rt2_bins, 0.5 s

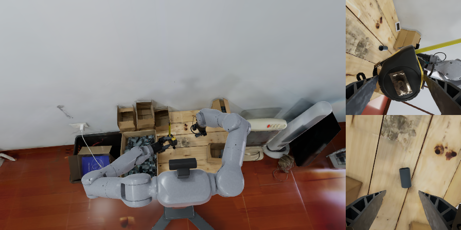R 447 -193 100, 2 0 -100, 96 28 2, 52. L 342 36 201, 41 -86 -30, 33 -17 93, 72. Camera -115 48 1461, 47 -3 -88, -7 -100 -1

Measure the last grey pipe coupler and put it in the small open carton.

0 131 131 117 128 130 146 85 128 128 128 128 128 128 66
